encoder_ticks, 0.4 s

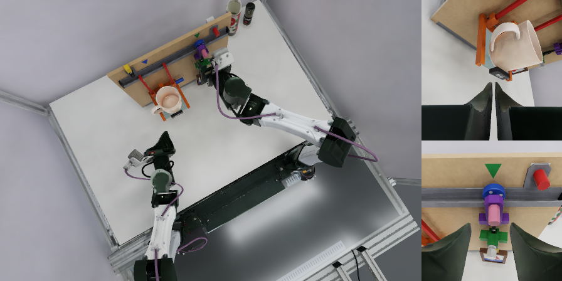R joints 33 97 71 24 32 1, 482 -107 282, 100 -1 -2, -1 -100 0, 52. L joints -26 74 22 45 -13 -57, 354 148 161, 97 -21 -12, -2 -58 81, 3. Camera 166 55 958, 10 -6 -99, -49 -87 1
2418,3155,2852,2323,2416,2063,52,1758,2891,2294,2563,1903,1400,3

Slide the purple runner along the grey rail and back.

2449,3089,2793,2324,2456,2060,52,1758,2891,2294,2563,1903,1400,3
